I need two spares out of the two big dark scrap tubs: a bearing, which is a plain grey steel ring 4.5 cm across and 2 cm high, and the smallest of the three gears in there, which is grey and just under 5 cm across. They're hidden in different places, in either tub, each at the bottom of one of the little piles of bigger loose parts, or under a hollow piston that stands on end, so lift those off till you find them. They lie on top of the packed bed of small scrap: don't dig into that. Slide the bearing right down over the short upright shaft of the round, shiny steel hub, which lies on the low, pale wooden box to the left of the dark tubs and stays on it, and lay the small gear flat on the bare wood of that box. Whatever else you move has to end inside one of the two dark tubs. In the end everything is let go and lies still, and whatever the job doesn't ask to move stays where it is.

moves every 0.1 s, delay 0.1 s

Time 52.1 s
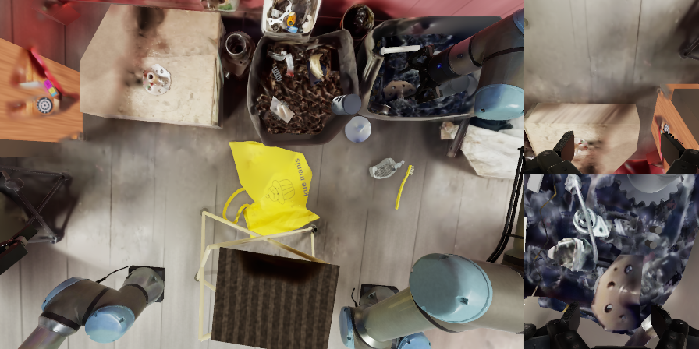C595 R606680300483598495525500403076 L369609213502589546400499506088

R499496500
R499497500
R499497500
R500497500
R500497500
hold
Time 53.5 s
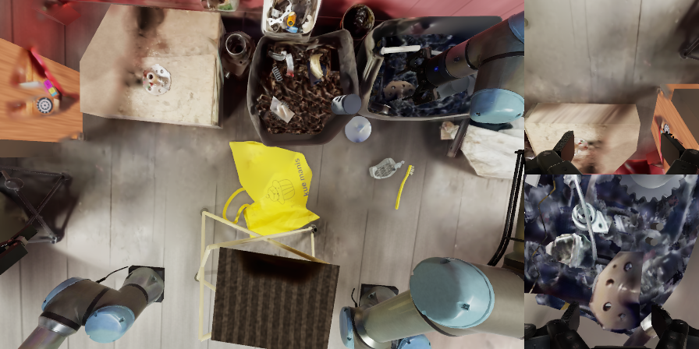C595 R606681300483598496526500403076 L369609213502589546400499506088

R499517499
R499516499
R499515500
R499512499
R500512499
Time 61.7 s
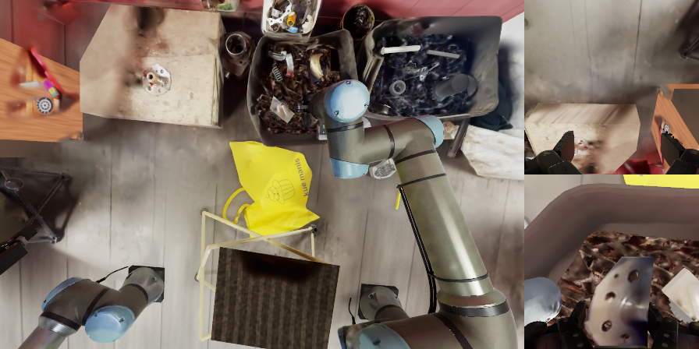C595 R538682286499599517400500494064 L369609213502589546400499506088

R499497501
R499497501
R499497501
R499498500
R499498500
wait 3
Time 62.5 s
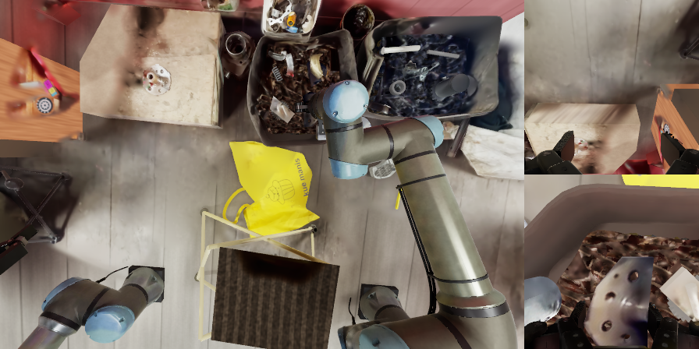C595 R538681286499598518400500494064 L369609213502589546400499506088

R501504500
R502509500
R502513500
R502514500
R502516499
R502516499
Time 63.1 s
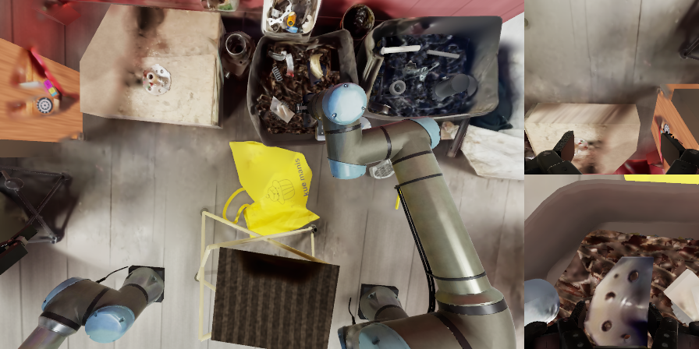C595 R538685286499598518400500494064 L369609213502589546400499506088

R502516500
R501515500
R501511500
R500511499
R500511500
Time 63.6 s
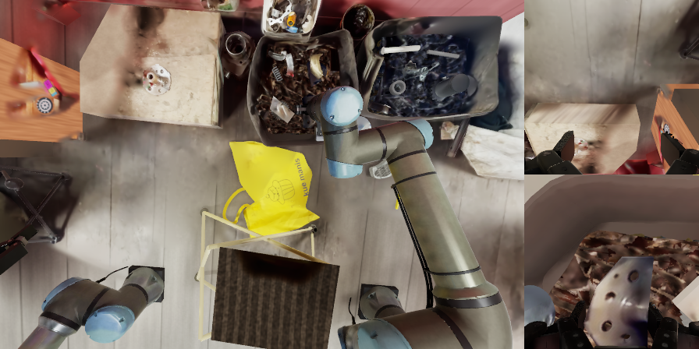C595 R538689286499598518400500494064 L369609213502589546400499506088

R500512499
R501508499
R501506499
R500504500499499500514
R500504500499499500509
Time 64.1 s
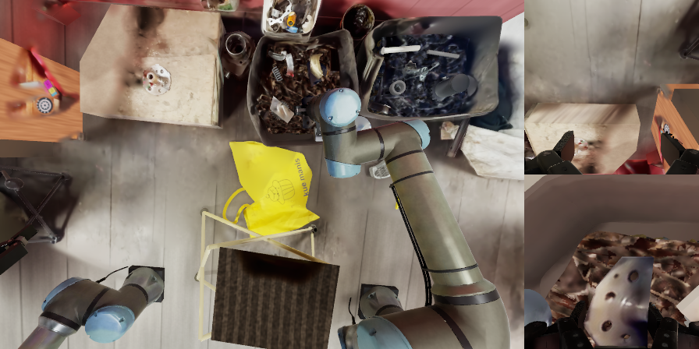C595 R538691286499598518400500494064 L369609213502589546400499506088

R501503500499500500509
R501503500
R501499500
R500494500
R500490500
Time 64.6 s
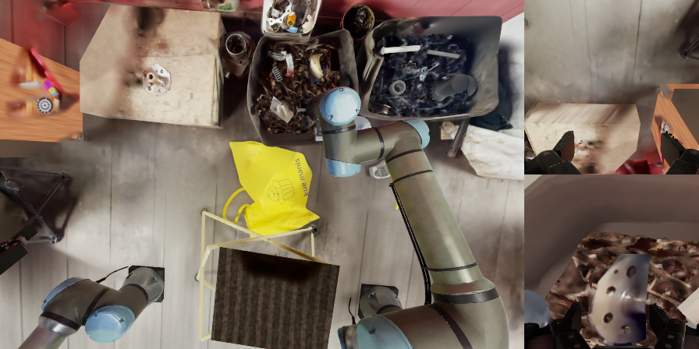C595 R538692286499599517400500494072 L369609213502589546400499506088

R500487500
R500486500500500500509
R500486500500500500509
R500490501501500500509
R500494501
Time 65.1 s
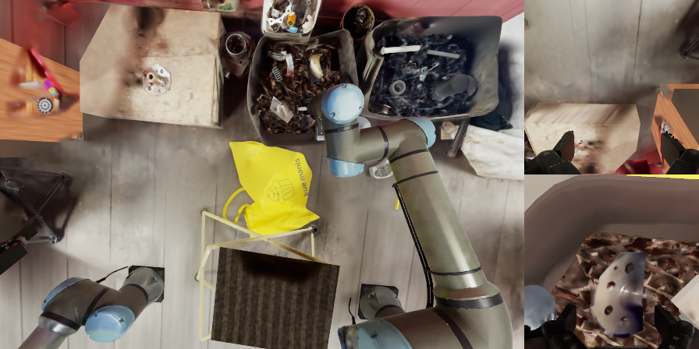C595 R538687286499599517400500494081 L369609213502589546400499506088

R500497501
R500498500
R500498500
R500498500
hold
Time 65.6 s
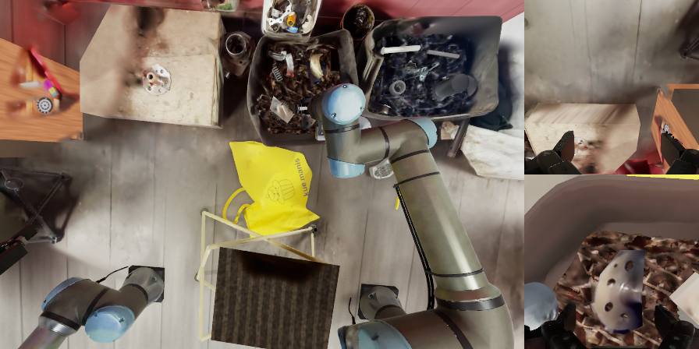C595 R538687286499598518400500494082 L369609213502589546400499506088

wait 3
R500497507
R500491526502501500500
R502484549503502500500
R505481563505503500500
R507480563505503500500
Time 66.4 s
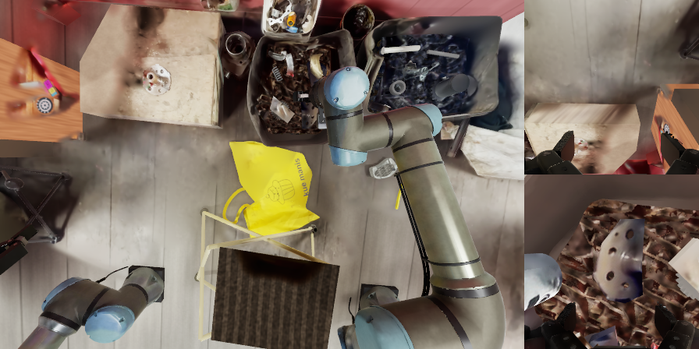C595 R539680301499598521400500496082 L369609213502589546400499506088

R507483552504503500500
R506490534502502500500
R503498515
R501503503
R501503500
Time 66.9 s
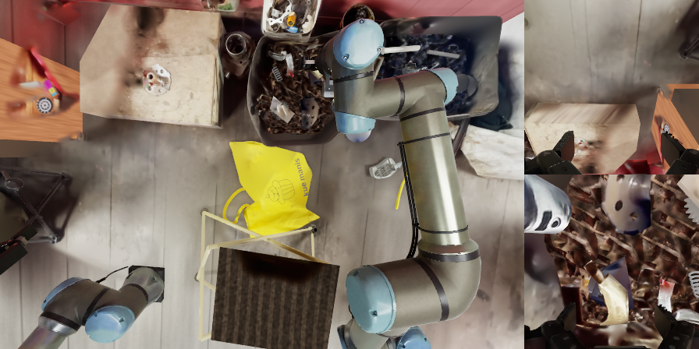C595 R541675315500597526400500499082 L369609213502589546400499506088

R501503500
R501503500
R501503500
R500503500
hold
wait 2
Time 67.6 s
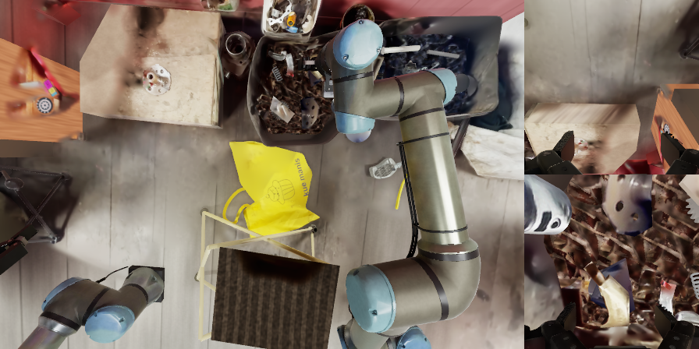C595 R541675315500597525400500499082 L369609213502589546400499506088

hold
R498500499500498500500
R491500493500493500500
R481501484499485500500
R472500475499477500500
R467499468499471500500
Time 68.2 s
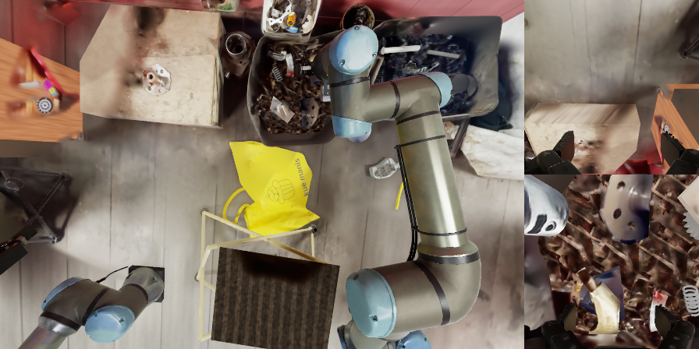C595 R536677310496597524402500482082 L369609213502589546400499506088

R463500462499468500500
R462500459500467501500
R464500458501467501500
R468499459501469501500
R472499463501473501500
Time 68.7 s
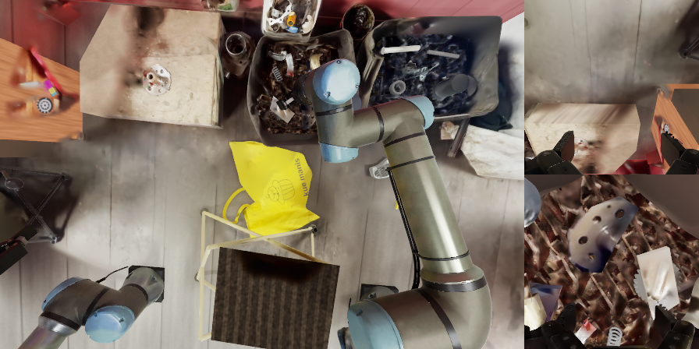C595 R519678292484597518423500436082 L369609213502589546400499506088

R479499471501479501500
R487498481501486501500
R494497492501494501500
R498497498
R499498499
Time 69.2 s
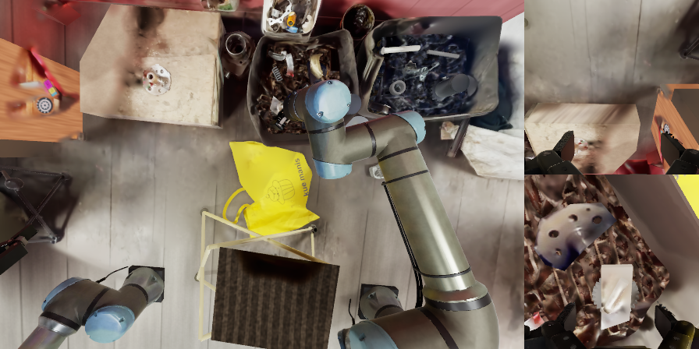C595 R514678284480597516438500422082 L369609213502589546400499506088

R500497499
R500497499
hold
hold
hold
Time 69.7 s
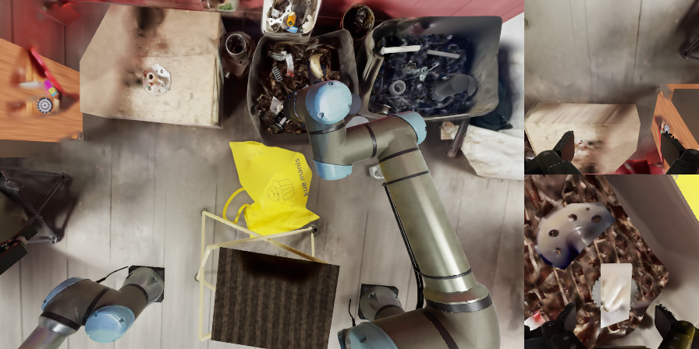C595 R513678284479597516438500422082 L369609213502589546400499506088

hold
R498505501
R497509501
R496513502
R496515502
R497516502
R497516501
R499516501
